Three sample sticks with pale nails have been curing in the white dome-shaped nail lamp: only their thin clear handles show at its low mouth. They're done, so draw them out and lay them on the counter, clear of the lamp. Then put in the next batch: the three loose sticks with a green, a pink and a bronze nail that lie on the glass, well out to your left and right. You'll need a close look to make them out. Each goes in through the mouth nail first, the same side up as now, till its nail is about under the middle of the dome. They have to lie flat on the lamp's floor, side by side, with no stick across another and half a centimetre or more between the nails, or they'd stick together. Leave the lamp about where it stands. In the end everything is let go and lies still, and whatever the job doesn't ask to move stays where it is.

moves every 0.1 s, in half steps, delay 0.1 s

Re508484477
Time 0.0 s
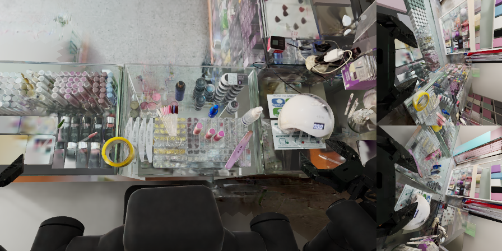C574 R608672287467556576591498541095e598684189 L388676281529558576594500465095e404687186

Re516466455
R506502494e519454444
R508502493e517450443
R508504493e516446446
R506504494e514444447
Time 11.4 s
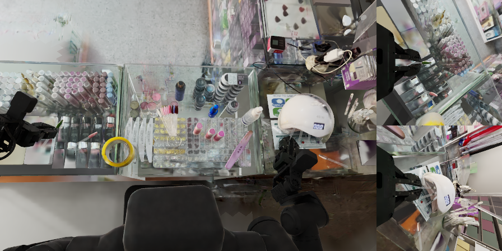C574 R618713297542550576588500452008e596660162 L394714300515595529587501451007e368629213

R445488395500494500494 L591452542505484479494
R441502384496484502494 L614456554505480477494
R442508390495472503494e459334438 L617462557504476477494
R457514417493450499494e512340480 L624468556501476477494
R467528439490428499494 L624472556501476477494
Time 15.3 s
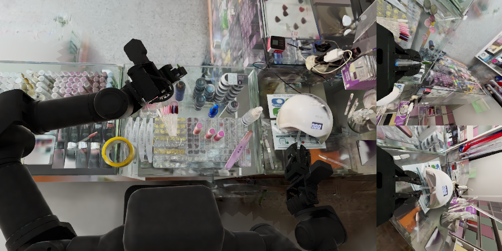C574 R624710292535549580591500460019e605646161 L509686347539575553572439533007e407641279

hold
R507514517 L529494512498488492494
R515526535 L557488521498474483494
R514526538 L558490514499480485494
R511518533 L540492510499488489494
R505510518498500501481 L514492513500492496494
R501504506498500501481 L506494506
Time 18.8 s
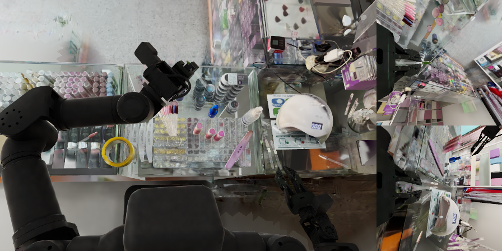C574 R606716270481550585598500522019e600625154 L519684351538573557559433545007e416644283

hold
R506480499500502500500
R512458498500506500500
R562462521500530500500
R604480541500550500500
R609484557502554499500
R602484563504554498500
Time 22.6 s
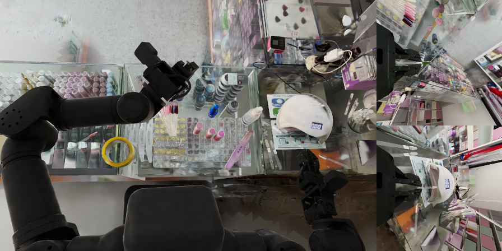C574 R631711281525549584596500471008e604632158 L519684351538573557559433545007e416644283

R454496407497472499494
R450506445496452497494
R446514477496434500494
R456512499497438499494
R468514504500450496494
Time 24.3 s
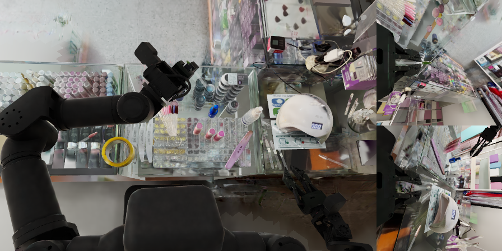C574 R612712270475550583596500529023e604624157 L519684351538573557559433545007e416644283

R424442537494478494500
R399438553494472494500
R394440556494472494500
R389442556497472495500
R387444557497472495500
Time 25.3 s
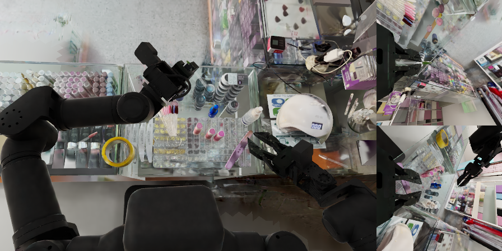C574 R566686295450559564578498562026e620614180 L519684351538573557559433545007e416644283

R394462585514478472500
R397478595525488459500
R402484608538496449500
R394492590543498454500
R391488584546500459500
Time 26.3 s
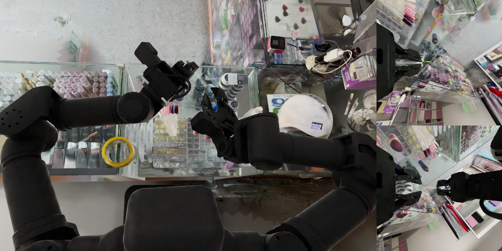C574 R532680331483546587558433546026e618637260 L519684351538573557559433545007e416644283

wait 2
R496506514
R489510526503502501500
R486510528
R482512526
R486506524
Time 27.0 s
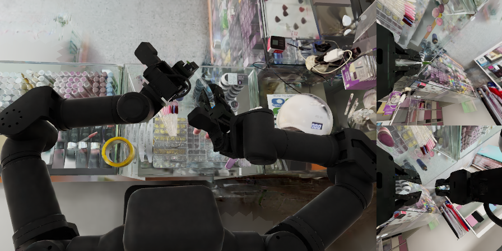C574 R529682337484545588559433545026e615639263 L519684351538573557559433545007e416644283

R487504518
R492502511500500500474
R497500504500500500474
R501500502500500500483
R500500500500500500494
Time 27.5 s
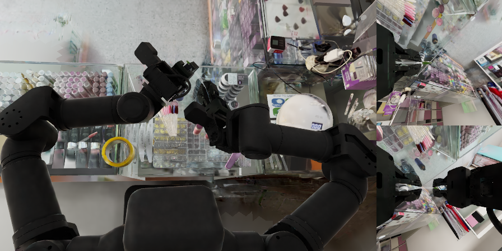C574 R528682339483545588559433545008e613640265 L519684351538573557559433545007e416644283

R500500500500500500494
R500500500500500500494
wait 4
L500500500500500500524
L500500500500500500524
L500500500500500500520
L500500500500500500509
L492486489
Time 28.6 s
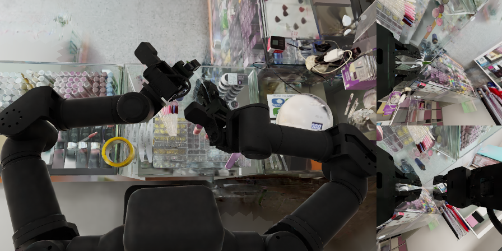C574 R528682339483545588559433545008e615640263 L519684351538573557559433545029e414644282

L485470476
R516492487508496511493 L457470459504512507493
R532486471516492521493 L436480449507526512492
R570488437517494536493 L409510445509538520494
R590486414516496550493 L400528445512548523500
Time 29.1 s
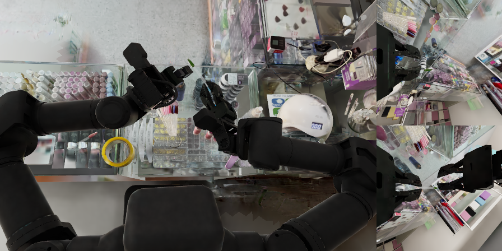C574 R531676335471529591568440541008e622636247 L508679340542573553572437529023e401640274

R613506393510506543493 L391542446511548524500
R616514387507512537493e520408332 L389542447512544523500
R612526384502518529493 L392538447514542522500
R611528390500526521493 L391538446512542523500
R605526392498528517493 L391536450512540523500
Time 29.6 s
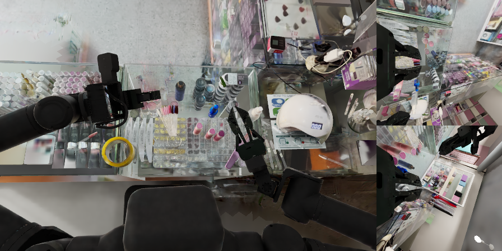C574 R556673309474507596589462527008e631620210 L482690324549577542587453485023e380634253

R604526398497528515493 L390536453512536523500
R607532403494530515493 L391536450512534523500
R608538405491532516493 L392536447511534524500
R605552413483536519493 L393534446508536523500
R601564418477538520493 L394530448508538523500
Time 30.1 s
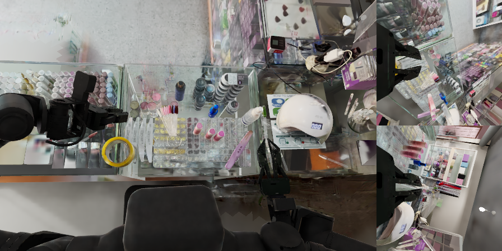C574 R583679285501509600598478501008e629612201 L455700310546583533583474450023e371631234

R595580428471540522493 L394530448507538526500
R591594437466542525493e500510487 L398530446506540528500
R577598458465540528493e501514493 L406528449505540529500
R572594477467540527493 L415526448502540529500
R546572493476528522493 L438520461501530522500
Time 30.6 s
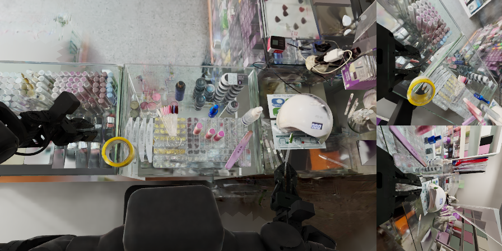C574 R605700272530538588595495470008e629613199 L431706299535591523564495424023e369629222

R528550501484518516493 L459518466498518517500
R511524503492508507493 L481512481498508508500
R497504504 L495506491
R496498500 L498504496
L497504499
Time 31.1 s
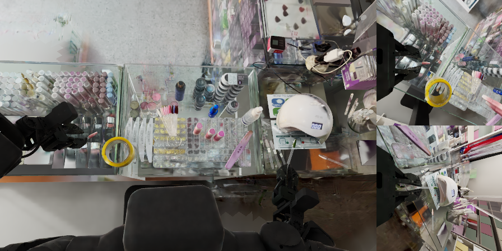C574 R611709271536550579591499459008e630614202 L423709294528594519555500417023e368629216

hold
hold
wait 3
R510504522
R517508543
R528506572501502502493
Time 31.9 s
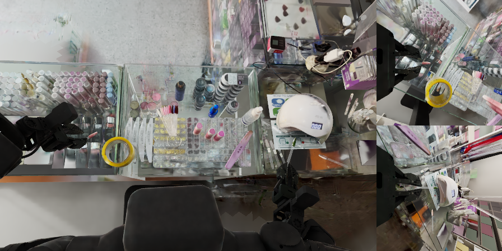C574 R611710274536550579591499459008e630614202 L423709294528594519555500417023e368629216

R535506590
R537500598
R537500598
R528502576
R520500557
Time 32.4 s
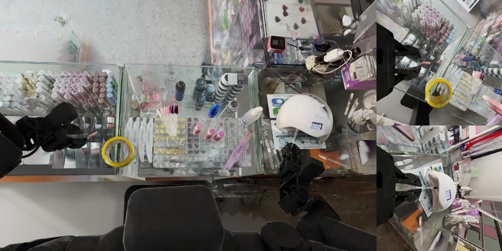C574 R621713296536551578591500458008e631616205 L423709294528594519555500417023e368629216

R512508534
R507510526
R502508512502500499514
R501502506502500499511
R501500502500500500509
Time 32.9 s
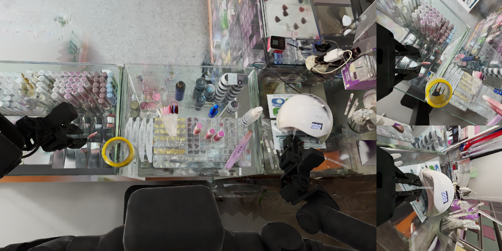C574 R623715301536550579591500458015e631619208 L423709294528594519555500417023e368629216

hold
hold
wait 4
R493486488
R488472474
R497470449494488497500
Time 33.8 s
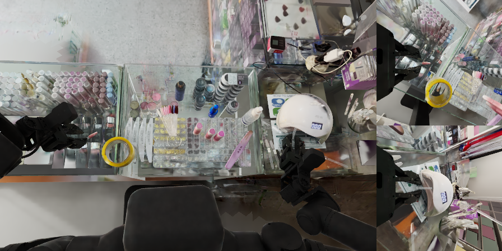C574 R621712299536549579591500459018e630614205 L423709294528594519555500417023e368629216

R509474429487476493500
R550484425480460488500
R576492434474446485500
R612492446472444479500
R617494456473440480500
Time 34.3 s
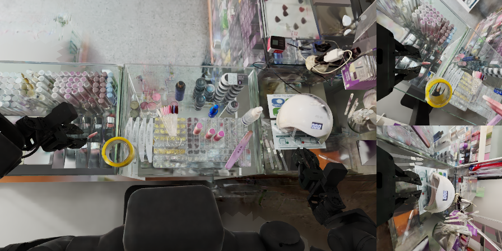C574 R630708285505562579600490502018e623596197 L423709294528594519555500417023e368629216

R619498467473440480500
R618502474472442479500e515520519
R595502482472442481500e522532524
R578496489474442485500
R568496488472440486500
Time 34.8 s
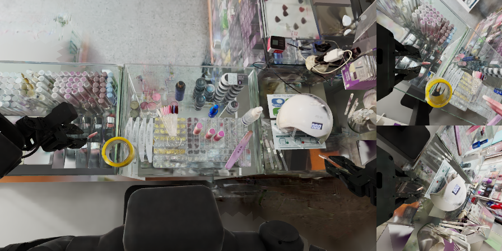C574 R653708277476581554580486558018e624598203 L423709294528594519555500417023e368629216

R568500486472440486500
R573504488473446488500
R577510487473448488500
R562512493481462490500
R547514502489476492500
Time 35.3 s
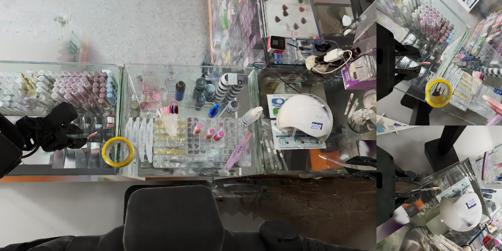C574 R670709272467593517542498591018e631613214 L423709294528594519555500417023e368629216

R525510500494488497500
R507506508
hold
hold
hold
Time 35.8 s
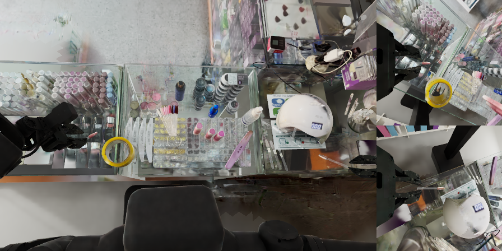C574 R673710272468594513538500593018e632623219 L423709294528594519555500417023e368629216

hold
R503514501 L501520497502500499494
R505530502 L501540497502500499494
R504534500500498500500 L501540493498500501495
R502530499 L502528495
R503522496 L504512498
R501518497 L502506499
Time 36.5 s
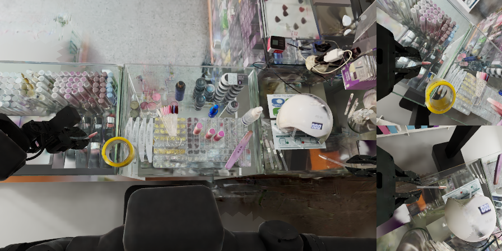C574 R674716273468594513537499593018e632627221 L423716294528594520555501417017e368630216

R500510496 L501506497
R500506496 L501506497
R500506496 L501506497
R500506496 L501506497
R500506496 L501506497
R498506496 L501506497
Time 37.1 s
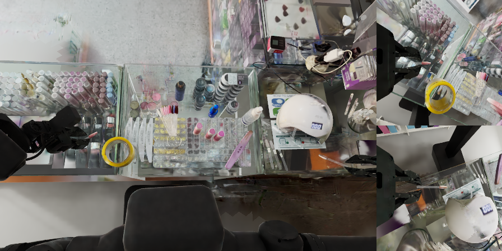C574 R674716273468594514537499593019e632629222 L423716294529594520555501417017e368630216

R498506496 L501506497
R500506496 L501506497
R500506496 L501506497
R498506496 L501506497
R498506496 L500506496
R498506496 L500506496
R498506496 L500506496
R498504496 L500504496
R500504496 L500504496
R500504496500500500482 L501504497497500499483
R498504496500500500482 L501504497497500499483
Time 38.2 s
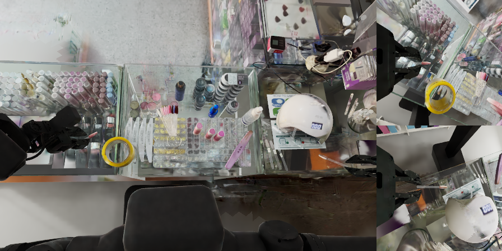C574 R674716272468594514537499593013e632629222 L424715293529594519555500417012e368630216

R498504496498500501488 L497504499500500500488
R496506497498500501494 L500500496500500500494
R496506497498500501494 L500500496498500501494
R496506497498500501494 L500500496498500501494
R496506497 L503500496
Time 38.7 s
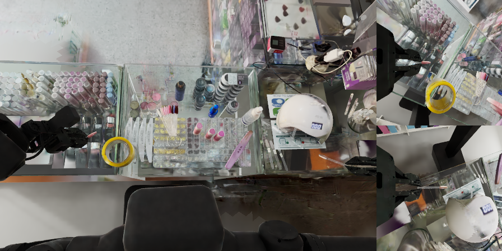C574 R674716272468594514537499593008e632628222 L423715294529594520555501417007e368630216

R496506497 L503500496
R496506497
R496506497
R496506497
R496506497
R496506497
R496506497
R496506497
R496506497
R496506497
R496504497
R496504497
R496484497 L501482502
R494462497 L504464503
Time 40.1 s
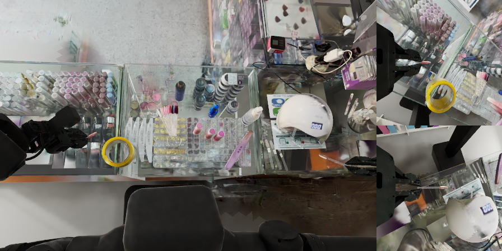C574 R674716272468594512537501593008e632625220 L423715292529594518555499417007e368630217

R473458496502516499494 L541452534502490492494
R475474496504520498494 L540470535502490492494
R456480474496526500494 L548468551504486491494
R430488481498548501494 L580466563501470481494
R406488474498558501494 L607460583503466476494
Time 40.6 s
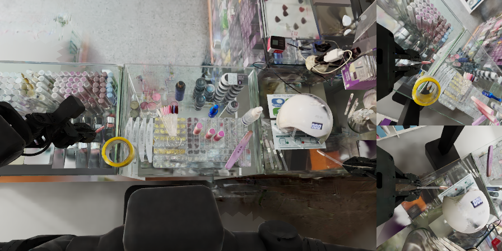C574 R666711272471594520555499584007e629608213 L435707299534591521564494423007e370630226

R400490468496560500494 L609466587501464477494
R400490475498560501494 L610470581498462476494
R409492484498558501494 L612472576495458473494
R421492488498558501494 L612472571492454473494
R427492499500558500494e466468464 L612472569487450473494
